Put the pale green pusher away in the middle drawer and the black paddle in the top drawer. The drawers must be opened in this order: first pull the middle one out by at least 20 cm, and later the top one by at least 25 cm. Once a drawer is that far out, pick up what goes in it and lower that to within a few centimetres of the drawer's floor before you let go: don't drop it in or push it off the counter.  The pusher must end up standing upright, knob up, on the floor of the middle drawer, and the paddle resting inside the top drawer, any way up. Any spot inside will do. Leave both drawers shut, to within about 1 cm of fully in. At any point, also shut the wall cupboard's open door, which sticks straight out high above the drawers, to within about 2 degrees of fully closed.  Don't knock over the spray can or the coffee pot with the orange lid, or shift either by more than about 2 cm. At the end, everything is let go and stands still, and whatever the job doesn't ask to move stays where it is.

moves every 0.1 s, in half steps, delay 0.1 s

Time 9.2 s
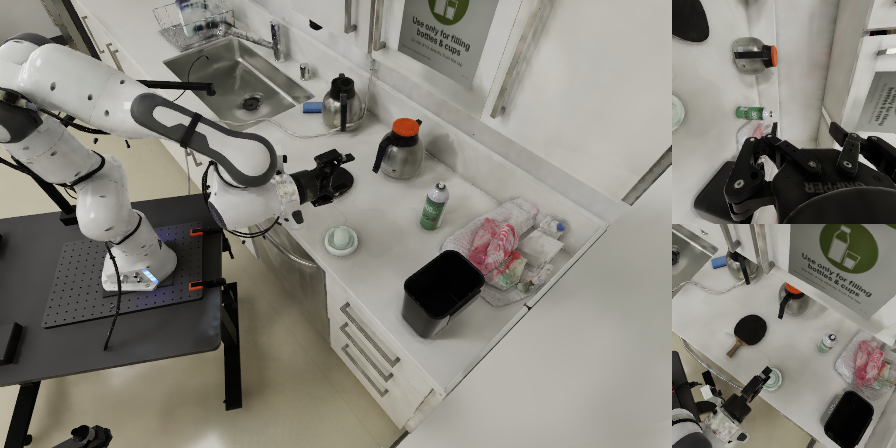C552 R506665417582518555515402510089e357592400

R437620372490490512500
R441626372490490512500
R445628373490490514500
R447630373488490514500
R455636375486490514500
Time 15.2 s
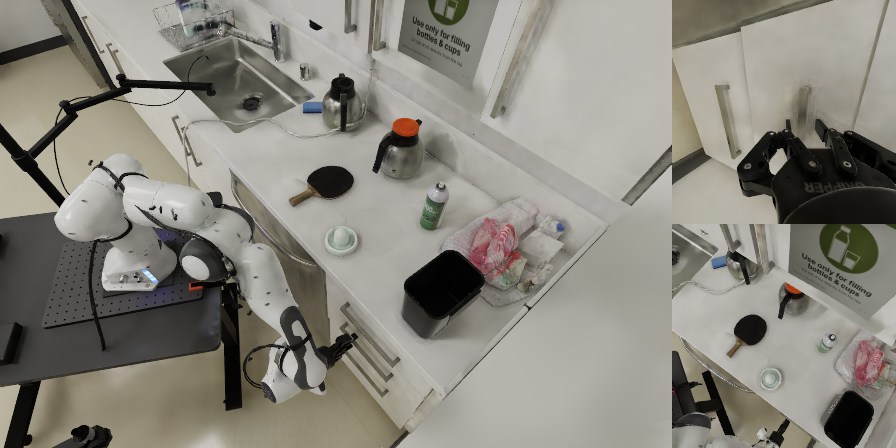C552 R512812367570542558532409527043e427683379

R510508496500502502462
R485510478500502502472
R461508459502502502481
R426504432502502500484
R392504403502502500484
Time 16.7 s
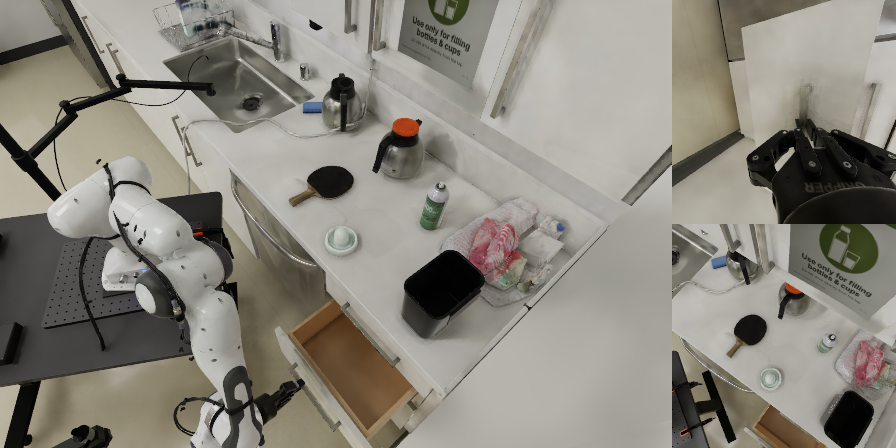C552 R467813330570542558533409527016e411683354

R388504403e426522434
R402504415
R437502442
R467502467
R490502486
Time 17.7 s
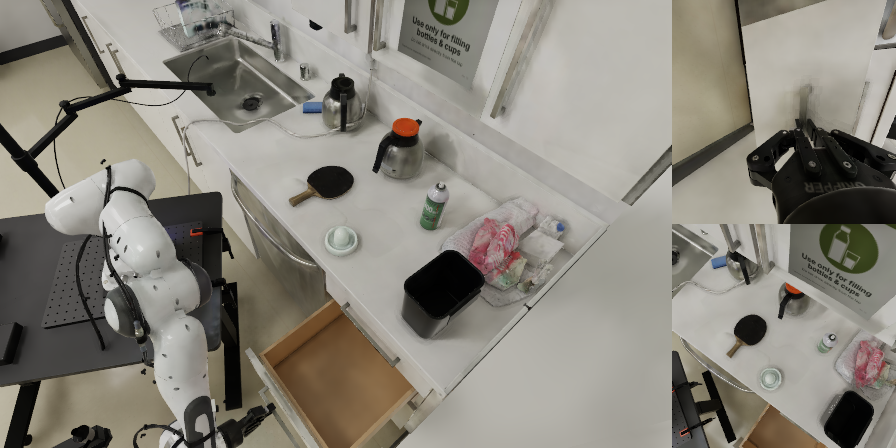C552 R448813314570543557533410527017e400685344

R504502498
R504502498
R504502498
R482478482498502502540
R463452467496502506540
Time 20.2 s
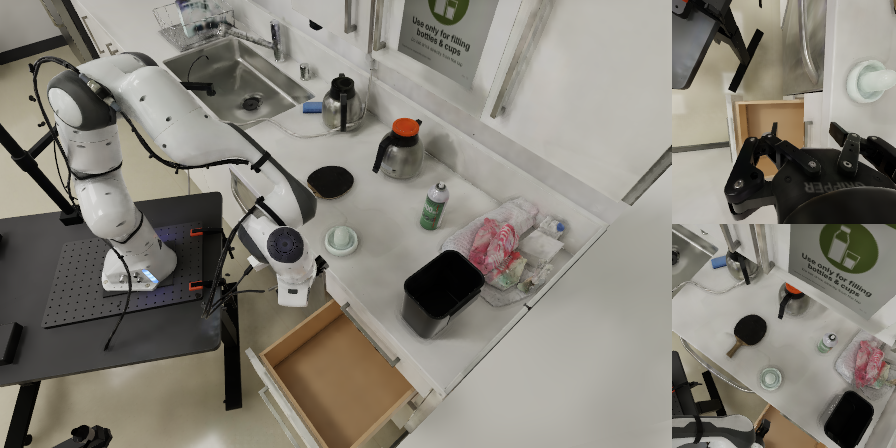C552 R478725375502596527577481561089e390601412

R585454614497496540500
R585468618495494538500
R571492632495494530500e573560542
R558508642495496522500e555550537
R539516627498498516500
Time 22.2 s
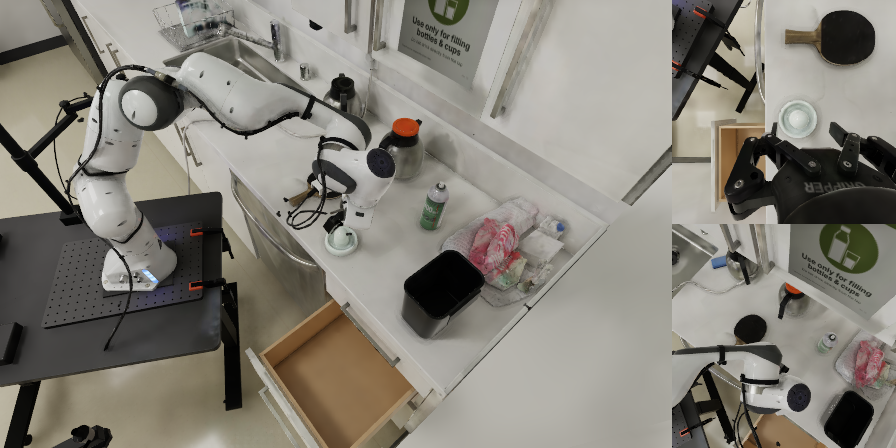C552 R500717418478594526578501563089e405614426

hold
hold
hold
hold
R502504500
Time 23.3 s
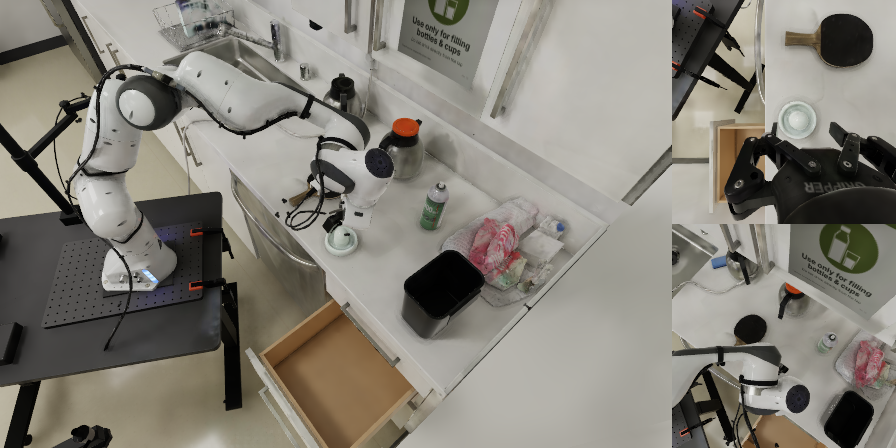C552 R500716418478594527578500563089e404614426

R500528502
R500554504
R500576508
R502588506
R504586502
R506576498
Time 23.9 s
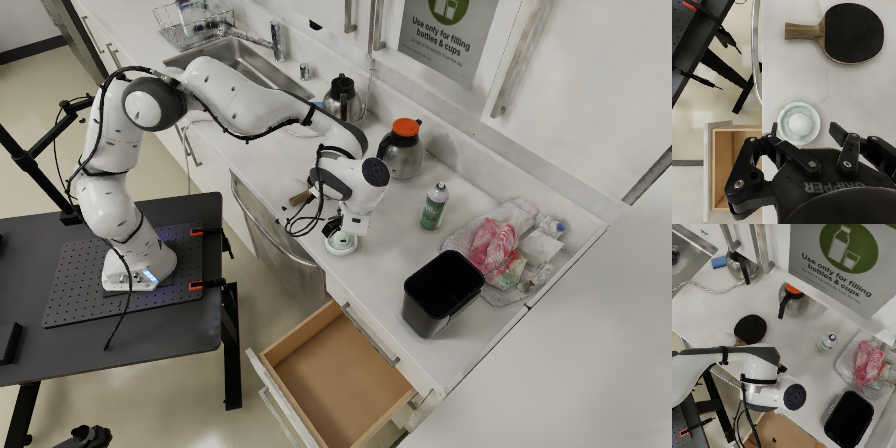C552 R499725420478594527578500563089e406616427

R506550496
R508528496
R508512496
R508504498
R508504498
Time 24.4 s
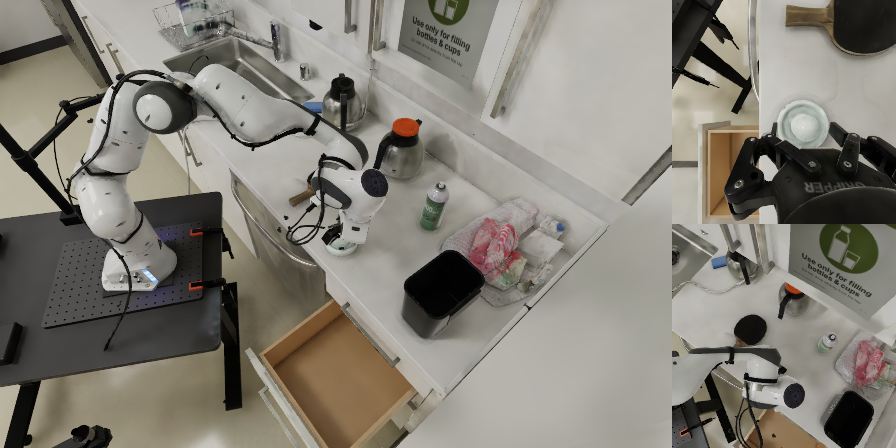C552 R499733420478594526578501563089e408619428

R508504498
R508504498
R506504498
R506504498
R506502498
R504502498
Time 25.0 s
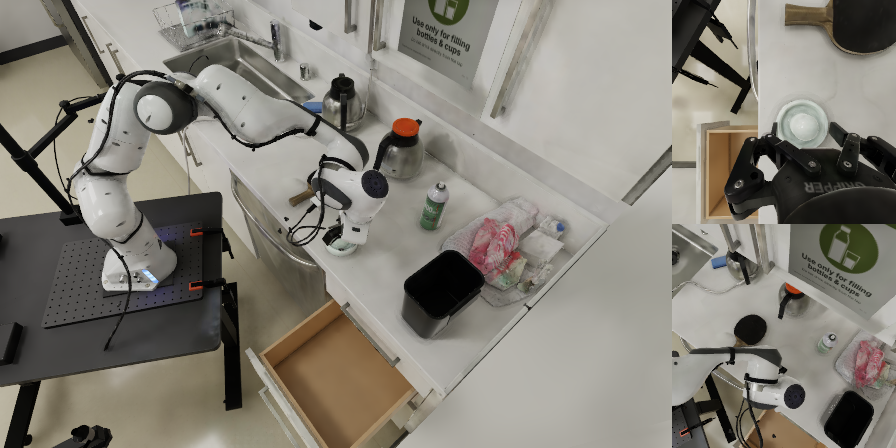C552 R500733420478594527578500563089e409619428

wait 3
R498496500
R498496500
R496496500
R496498500
R496498500
R496498500
R496498502
R496498500
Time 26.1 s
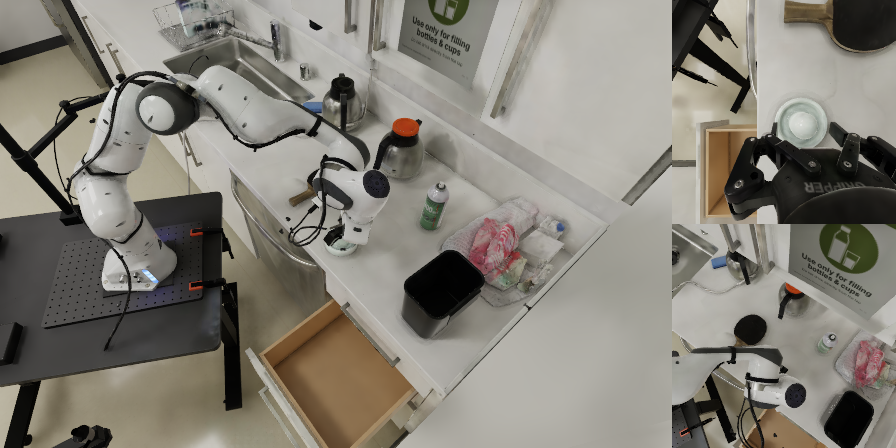C552 R500734419478594526577500563089e409620429

hold
hold
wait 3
R498498504500500500460
R498498504500500500460
R498498504500500500460
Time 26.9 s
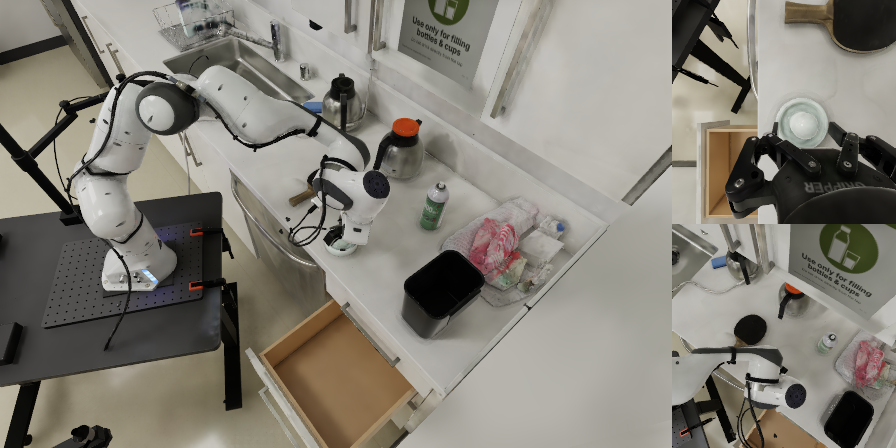C552 R500734419478594526578500563082e409620429

R498498504500500500460
R498498504500500500460
R498498504500500500460
R498498502500500500460
R498498500500500500460
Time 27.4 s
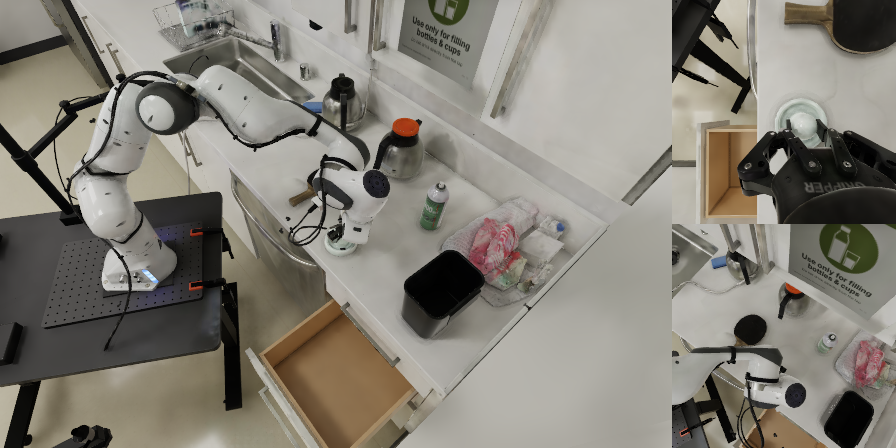C552 R500734420478594526577500563047e409619429

R498462488500502500460
R499426478500502500460
R474414435
R447414399
R415444366
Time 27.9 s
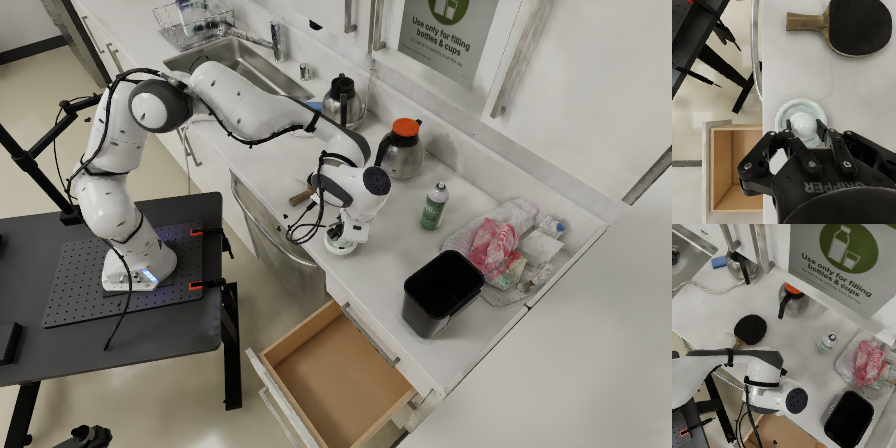C552 R499726415479594527578500562047e407617427

R392476355
R380498353
R380508355e444446431
R388514355e450456431
R396516355498496496490
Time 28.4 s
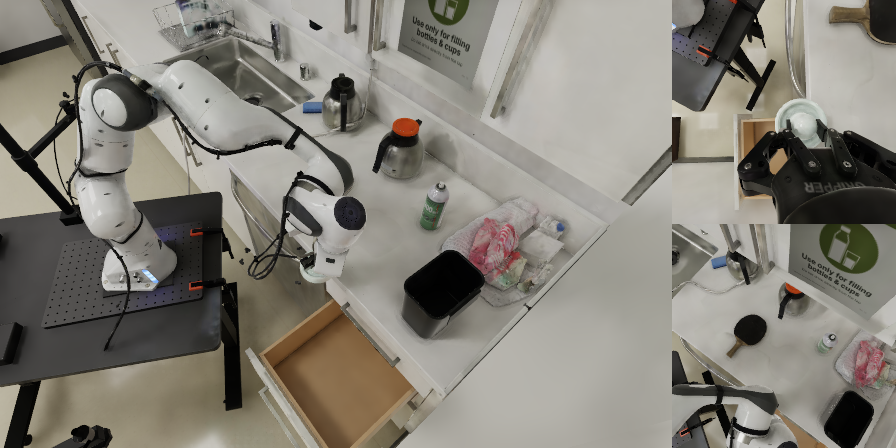C552 R481722387477593527579502561047e400608418

R424544360498496494490
R451574363498494494490
R483610372496494496490
R511642380496496498490
R529670397494496500490
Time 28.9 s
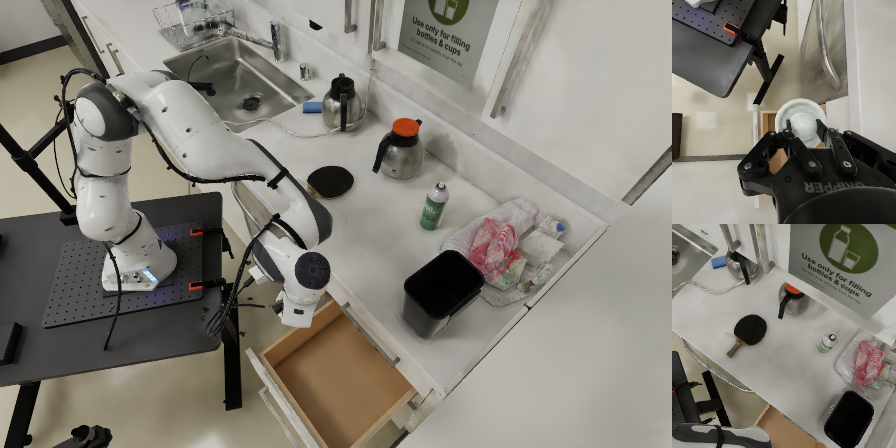C552 R467731362479593529579498561047e401609409

R538688407494494502490
R536700431494494502490
R531704451494494502490e597636450
R527682467496494502490e575620454
R525658479
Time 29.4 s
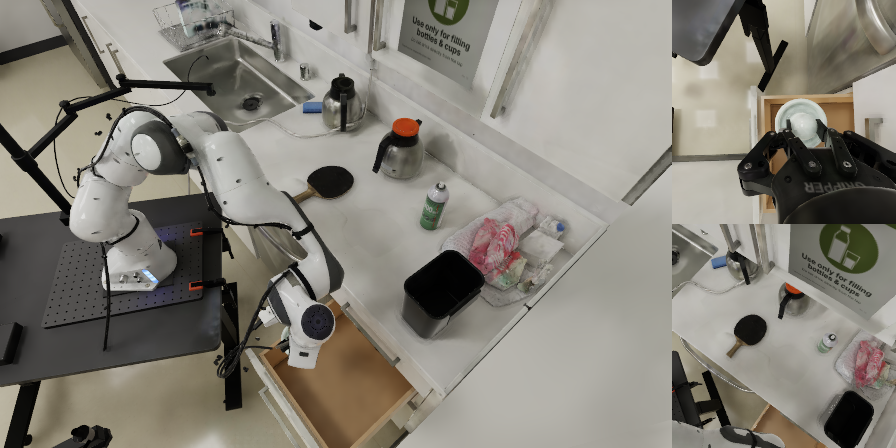C552 R468763350478594528579500562047e418627403

R525602481
R524558483
R522526485
R522512487500500494490
R518510490
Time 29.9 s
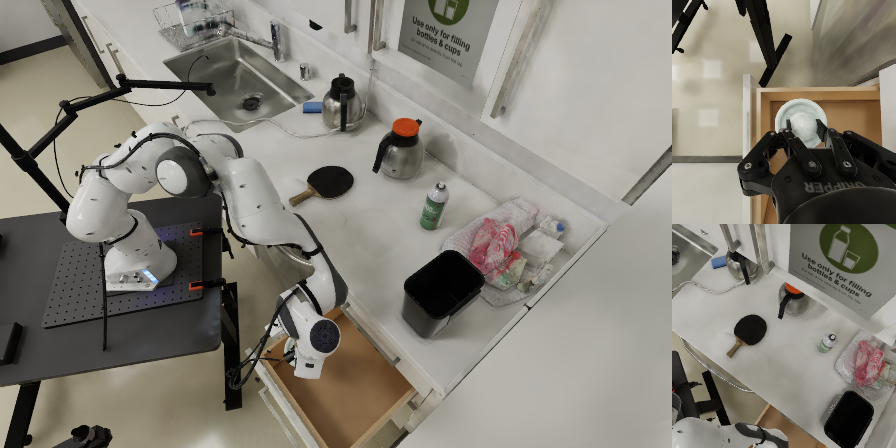C552 R470778349476593527578502563047e424638400

R512510492
R504512494
R500510498
R500508500
R500504502
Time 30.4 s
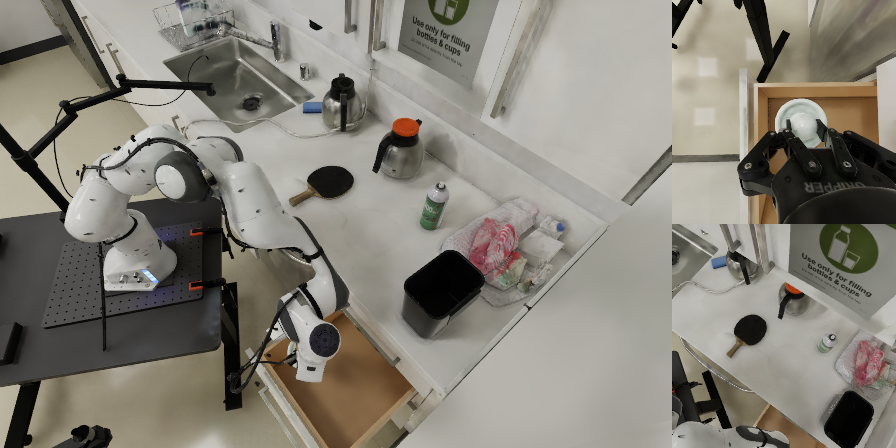C552 R471779348479594527578500563047e424639398

hold
hold
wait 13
R498536500
R498574500
R498622500
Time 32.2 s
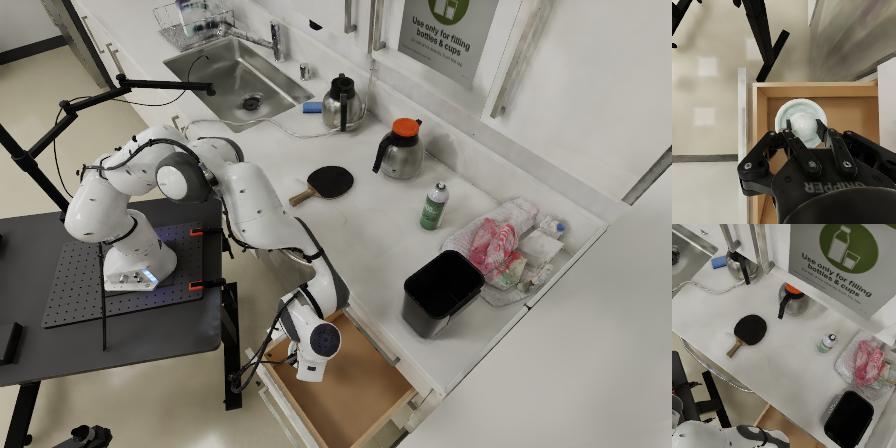C552 R472780348479594527578500562047e425641398

R502658500
R506678498
R510684494
R514676492
R516664492
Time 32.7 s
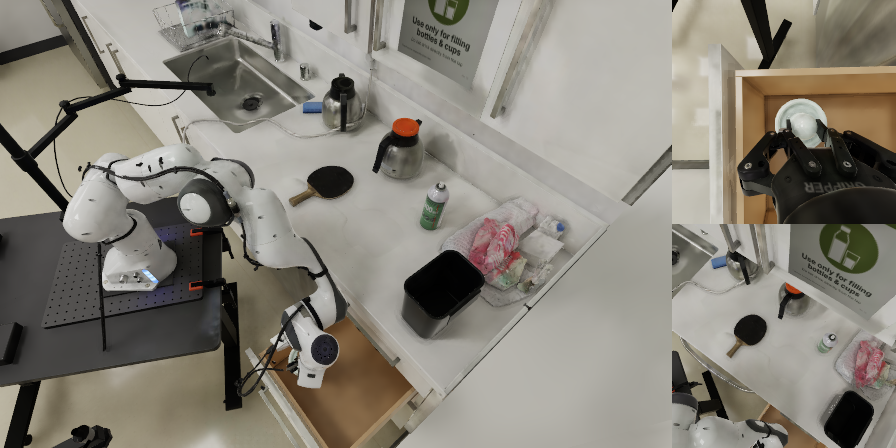C552 R470806349477594526578502562047e430657395

R518624494e497610450
R520590495e493580456
R520558497
R518538496
R514524496
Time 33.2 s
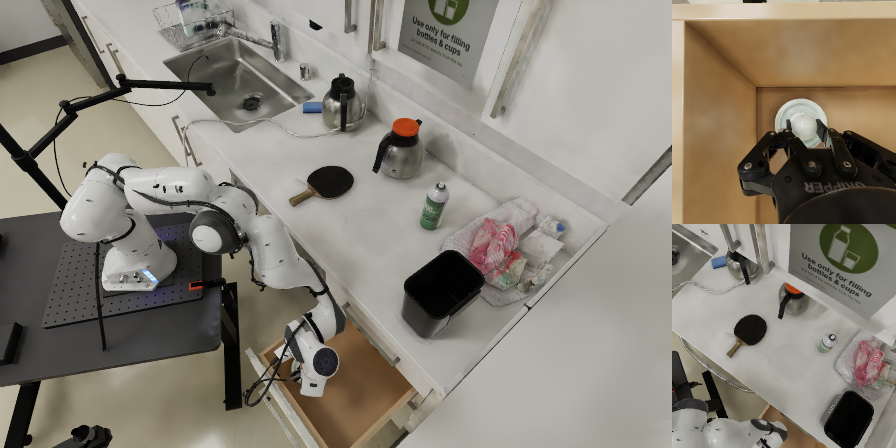C552 R470825349478594526577501563047e431674391

R508516498
R504514500
R502512502
R502512502
R502512502
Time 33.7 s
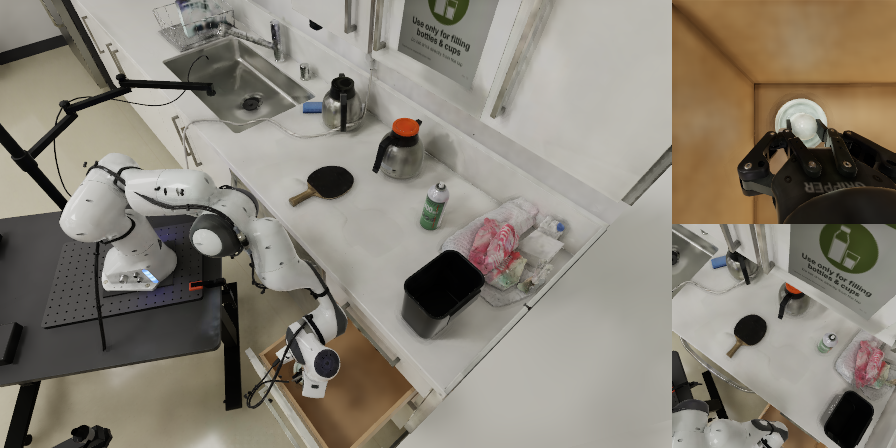C552 R472826348479594526577500563047e430676390

R500510500
R500506498
hold
hold
hold
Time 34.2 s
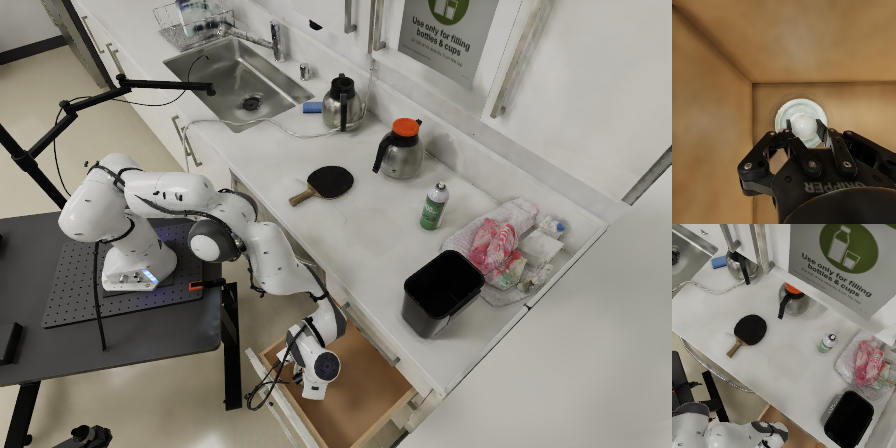C552 R472827348479594527578500563047e430677388

hold
hold
hold
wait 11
R496460500498500500540
R496420500498500500540
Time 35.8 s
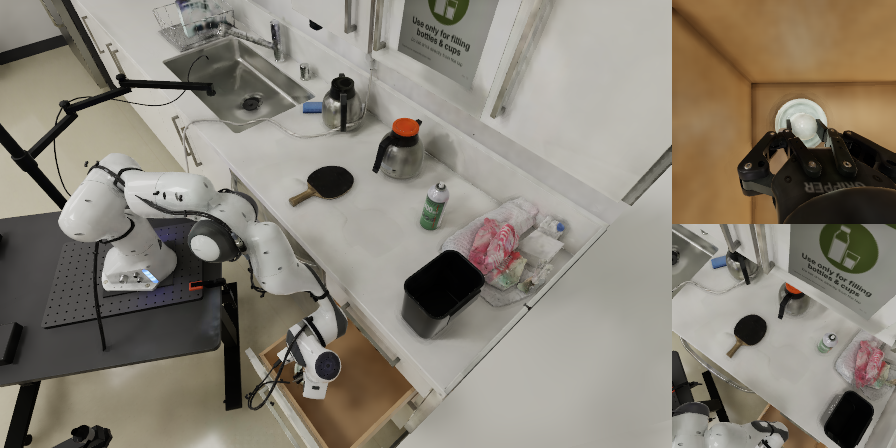C552 R472827348479594527578500563047e430676388

R496364500500500500540
R496318502502500500534
R480296493506502488526
R464292483509504478517
R431322456513506458508
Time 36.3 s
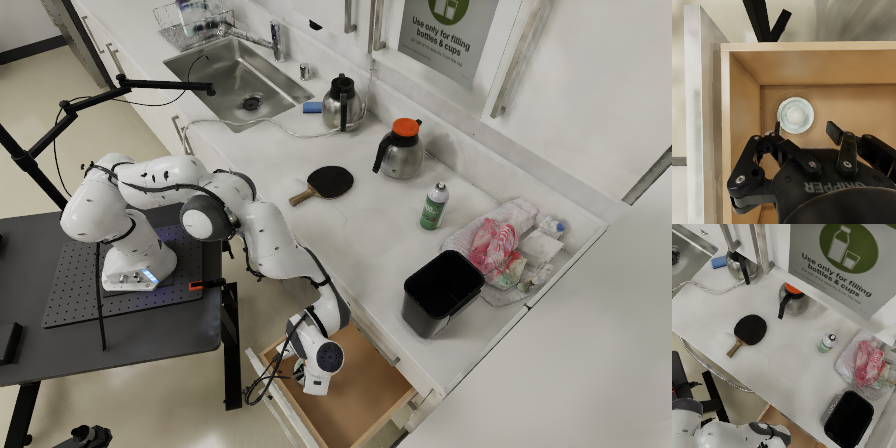C552 R474805345480595525578500563085e429659390

R408352434517508442500e398314417
R390400413520510432500e387354381
R382432403520512426500
R385452391516512422500
R391464383514512420500
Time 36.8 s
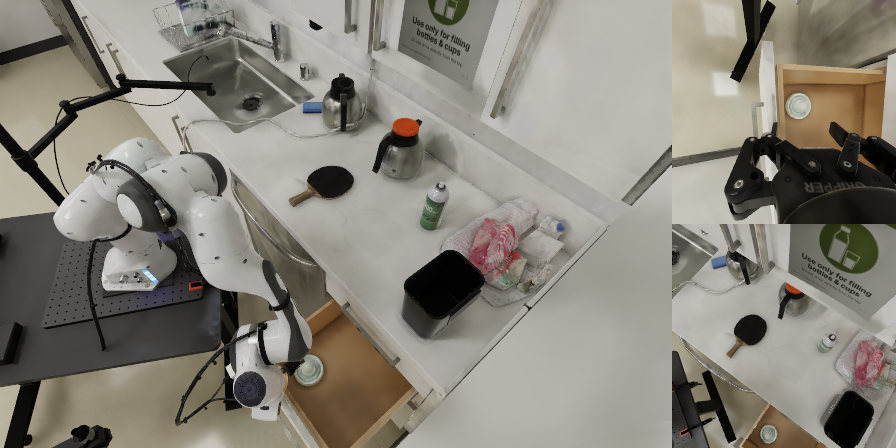C552 R456784328513593535576468557089e414635375

R419512398518512420500
R448556413524510421500
R484614434530508429500
R509666444532504435500
R539672465527502447500
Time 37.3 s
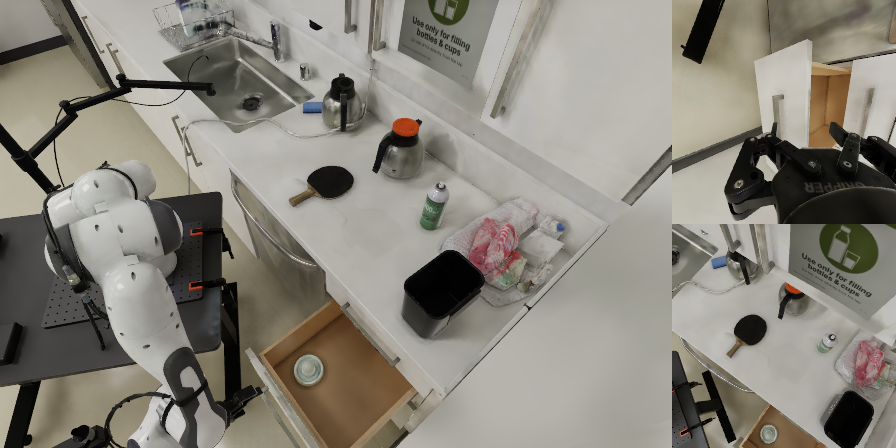C552 R438788313553570548557429541089e396642348

R557660479521502457500
R572608496511502468500
R582558500503502478500
R576520498496502486500
R564500494494504490500
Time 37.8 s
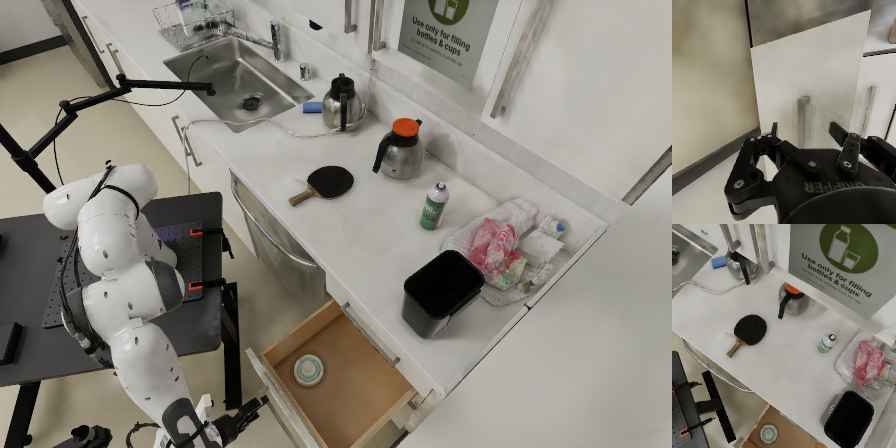C552 R443811316564551557542414530089e390672336

R550496493494504492500
R542500495494506494500
R544500499496508494500
R550500505496508494500
R569500522496508496500
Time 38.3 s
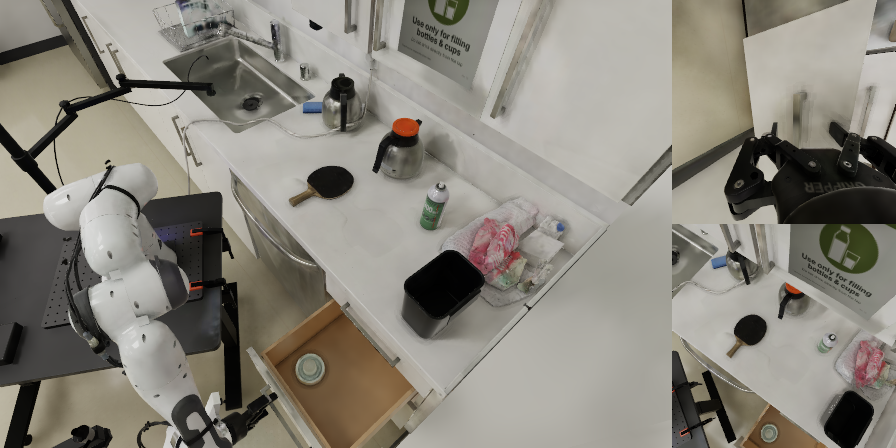C552 R449811318565550557540413531089e392673337

R587502540496506496500
R616502567496506496500
R638500588496506498500
R653498604496506498500
R657496610496506500500e559484546
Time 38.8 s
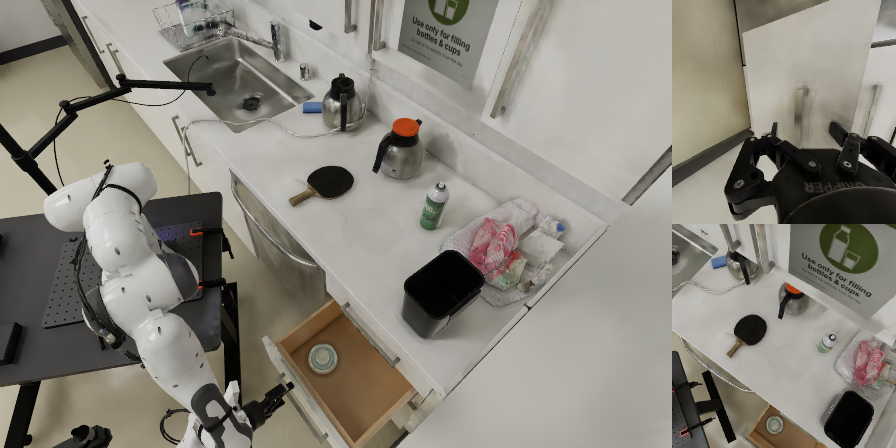C552 R463812328566549557538413531089e398673341

R653494610496506500500e557486545
R647492606496508500500
R641492602496508500500
R638492600498508500500
R634494593498506500500
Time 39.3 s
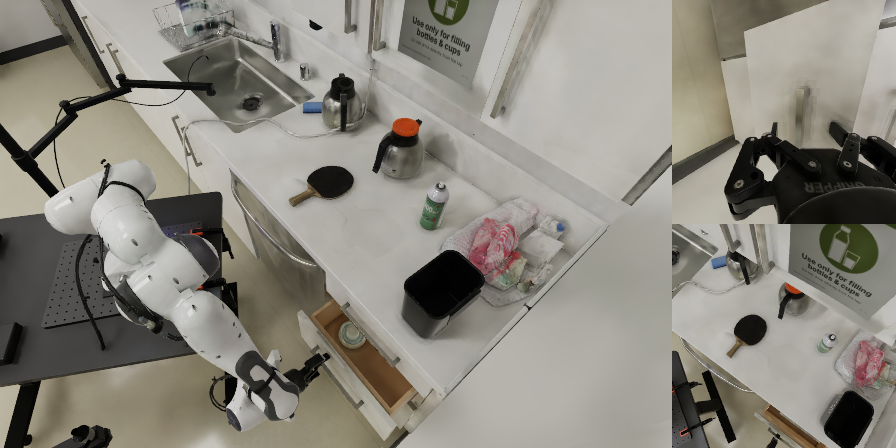C552 R490812350566550557538413532089e408673350

R634496587498506498500
R612500565498506498500
R589504544500508498500
R565506522500508498500
R550508505498510498500
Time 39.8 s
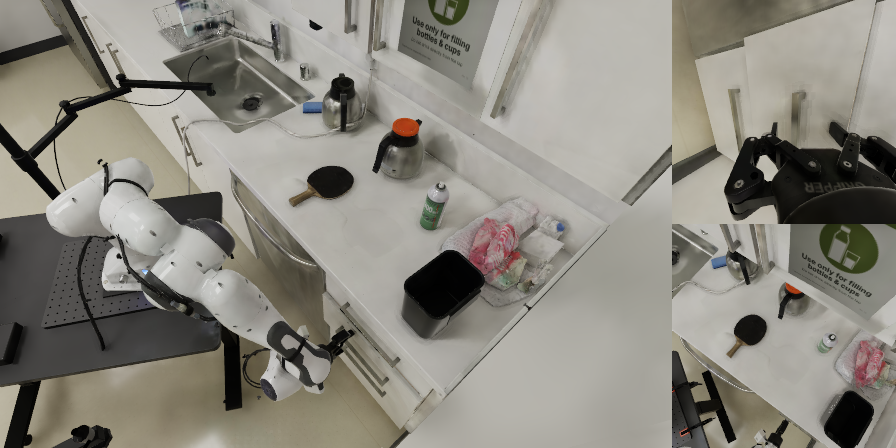C552 R509810367564550558539414533089e416674359

R542510497498510498500
R542510497498512498500
R530508489498510498500
R518508482498510498500
R500500500500500500500
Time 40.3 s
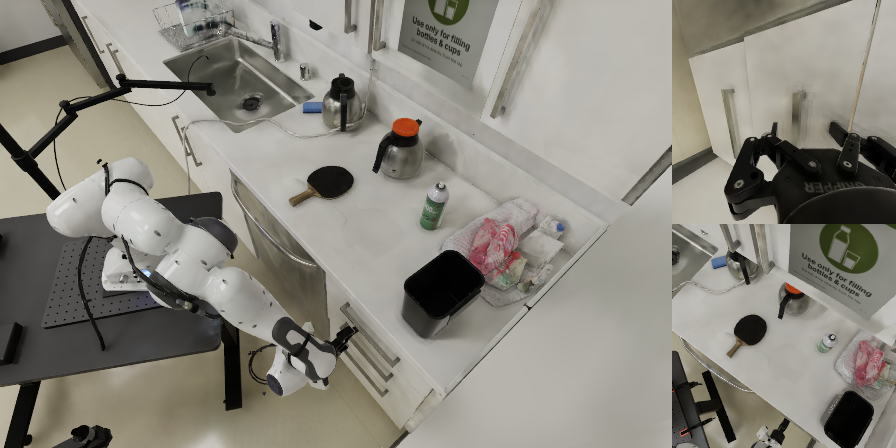C552 R512810369564550558539414533089e417675360

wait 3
R476486481
R453472463
R435432442502502498500
R426392426502504494500
R444350435504504490500
R459322451504506488500
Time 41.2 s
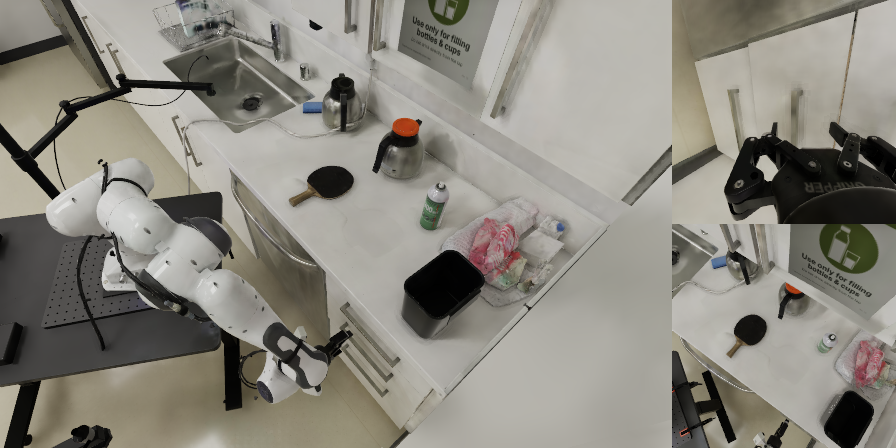C552 R506804363565549558539413530089e414668357

R481316477502504488500
R496320498502504490500
R517364522502504492500
R533408539502506496500
R537456541502506498500
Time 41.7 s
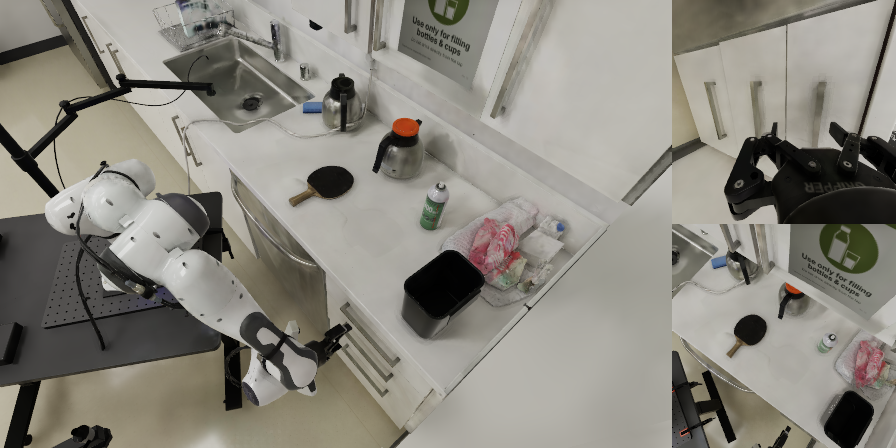C552 R506775359569543559532410528089e408648356

R539494535500508500500
R528506517498508502500
R520508499498508502500
R512506486498510500500
R511504480498510500500
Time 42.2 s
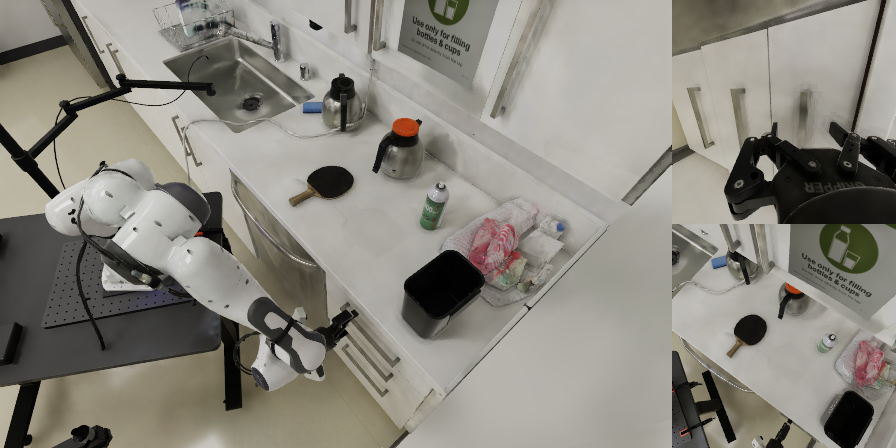C552 R510772367568542560532409527089e410645359

R511504478498510500500
R511504480498510500500
R508502484498508498500
R508500490
R506500494
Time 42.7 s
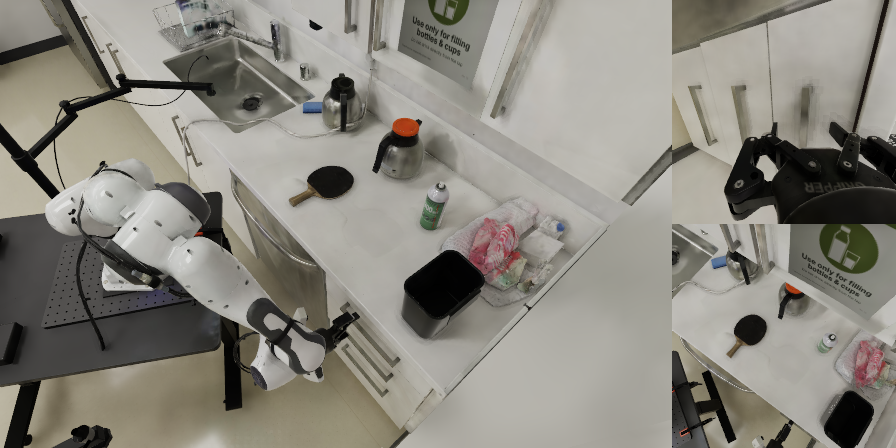C552 R511773365570543557534410526089e410645359

R504500496
R504500498
hold
R508504502500498498460
R514508508500498498460
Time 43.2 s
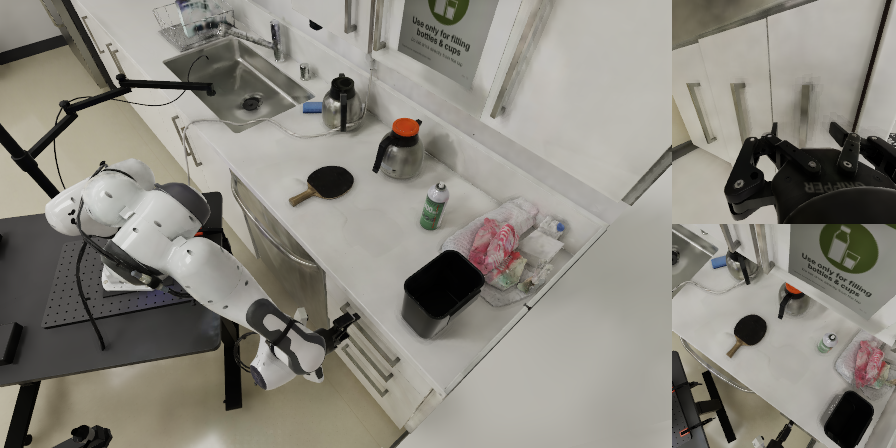C552 R512773365571543557533409527088e410645359

R514508508500498498460
R510508506500498500460
R504506502500500500460
R502504502500500500460
R500502502500498502460
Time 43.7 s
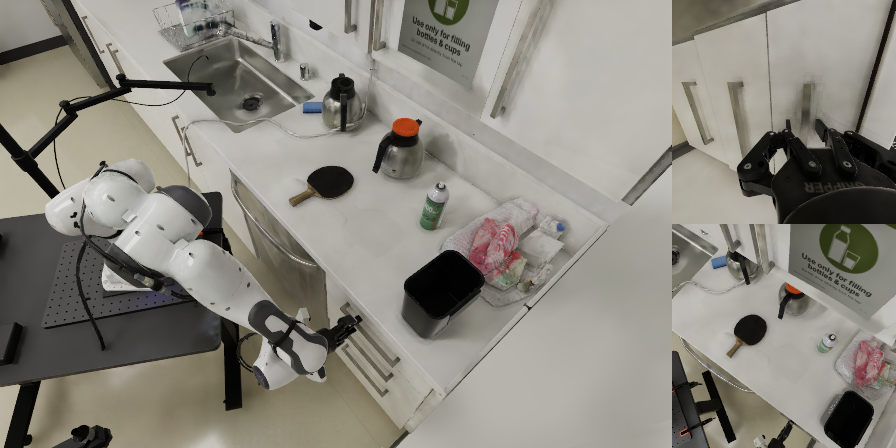C552 R513773366571542557532409526043e410647358

R500502502500498502462
R474502481500498502472
R447504461500498502481
R408508430500500502484
R372508401500498504484
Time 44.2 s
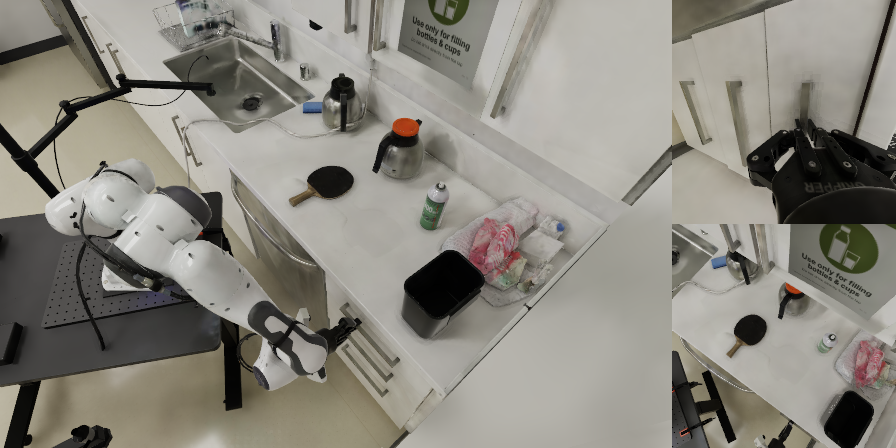C552 R513773365571540557531409526017e409646357

R347508380498500504484
R333508370496500506490
R333508370494500506490
R337508374494500508490
R345508378494500508490
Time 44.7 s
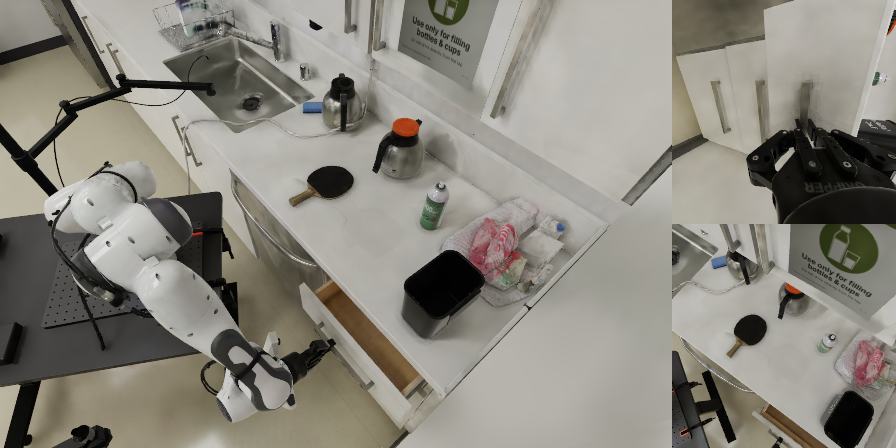C552 R491773347572538558529407524017e400644349

R349508382494500508490
R353508386494500508490
R355508386494500508490
R369508399496498508490
R384508411496498508490
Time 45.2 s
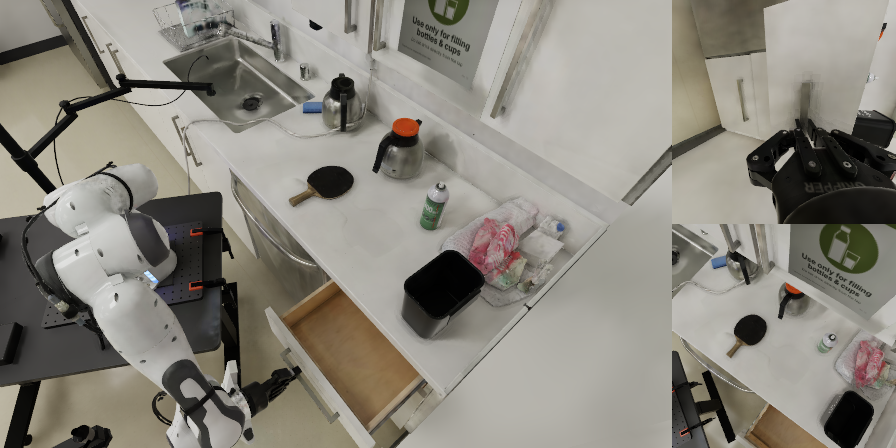C552 R467773328573538557529408525017e390644343

R420508440496496508490
R453508467498496506490
R476508485498496506490
R488508496500494506490
R488508496500494506490
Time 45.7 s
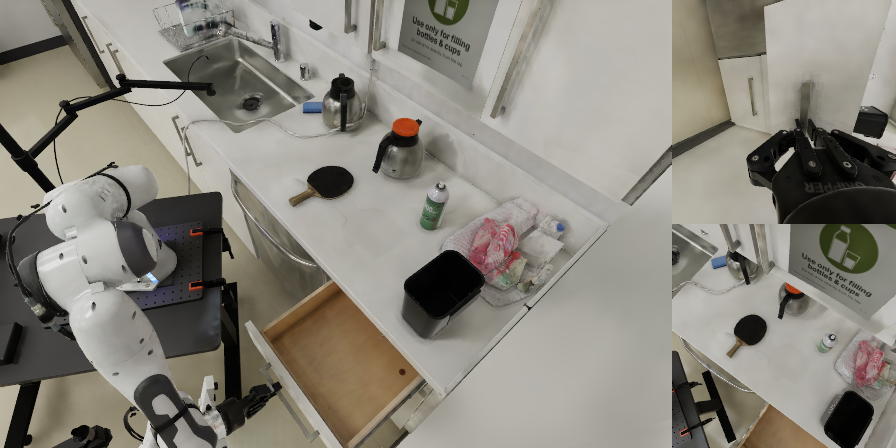C552 R457773319573540556531408526017e385644340

R488508496500494506490
R488508496500494506490
R488508496500496506490
R488508496
R490508498
R490508498
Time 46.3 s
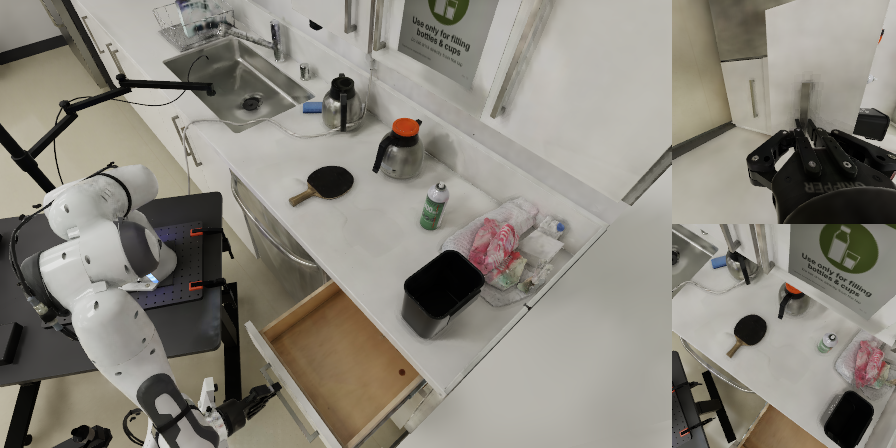C552 R456773319571541557531409526017e386644340

R490508498
R468484481498500504540
R447462465496500508540
R441410466485500520540
R448358481479502529540
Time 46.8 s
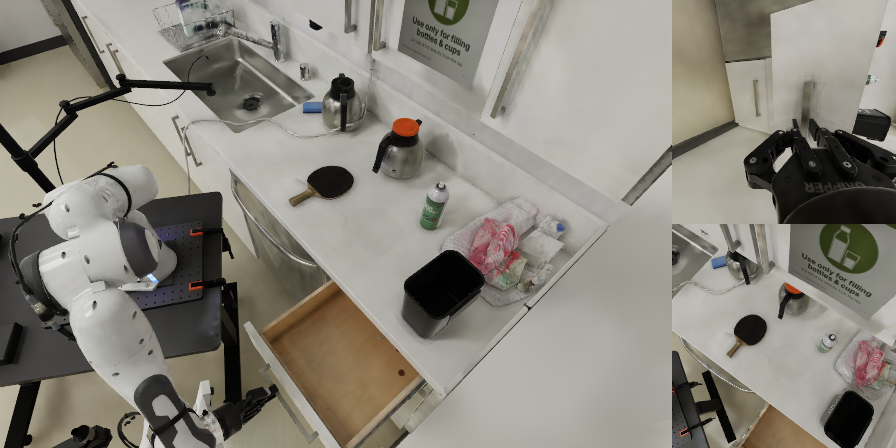C552 R453773315569544557533410529030e385641342

R475316519471500539540
R494294560465498545540
R517316620461486541536
R528350665459474537527
R529394695461466531518
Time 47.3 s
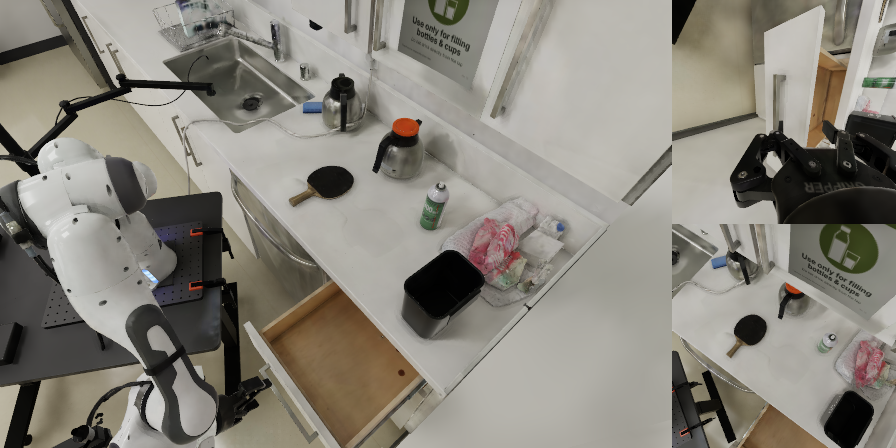C552 R453745313553570547550429550075e384617360

R527426703463460527509
R527442699465458525500
R525446691465456525500
R525446685465456523500
R527444679465456523500
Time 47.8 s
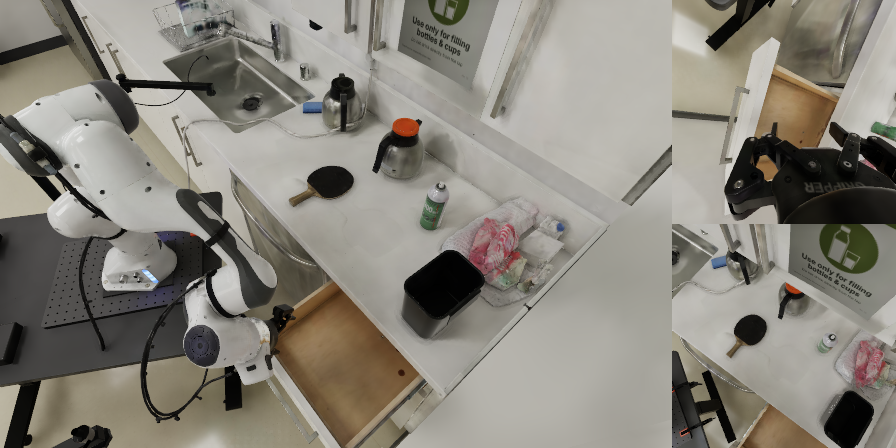C552 R465731345526589538541454579089e381601385

R517452681468456517500
R507460680470454513500
R487474682476454507500
R471484681480454503500
R459492679482454502500
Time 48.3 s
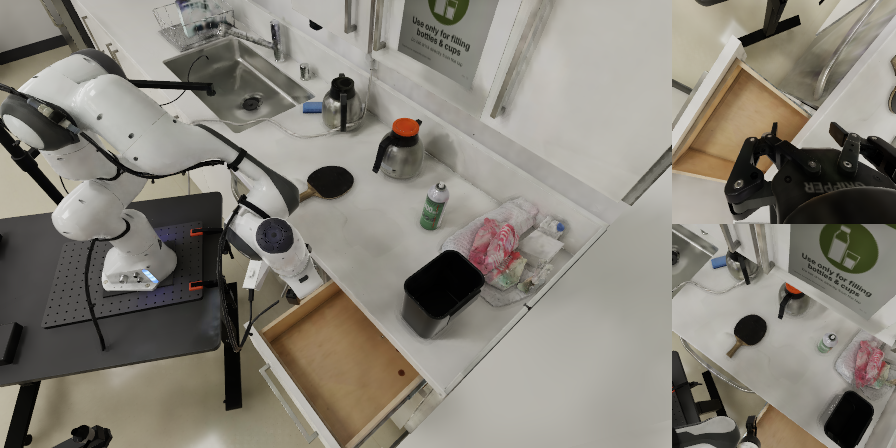C552 R475723378507597525516474595089e376596399

R453494677482454500500
R454496675482454498500
R454496673482454498500
R454496671484454498500
R456496667484454498500
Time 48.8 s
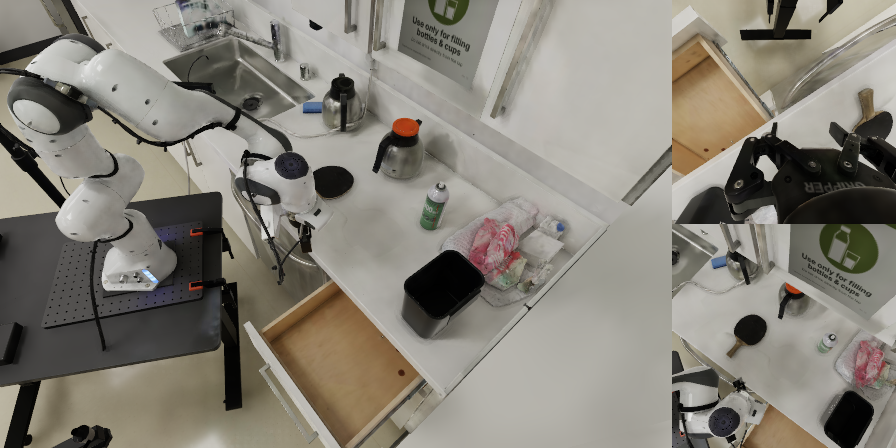C552 R475721413502599516484484597089e372594407

R458498665482454498500
R462498661482454498500
R468496661482454498500
R474498661484454500500
R478504641486460502500
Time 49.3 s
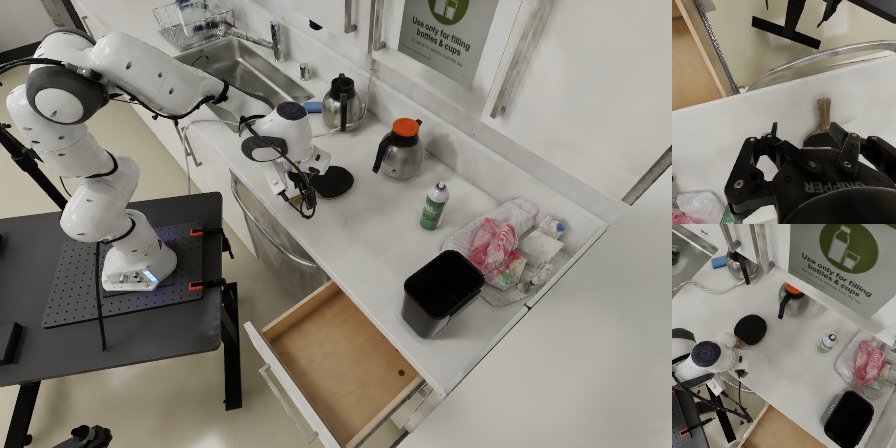C552 R472719447502600506453495588089e372594414

R479510620488466504500
R482512568492480506500
R483514528494490506500
R484512502494496508500
R480510491494498508500
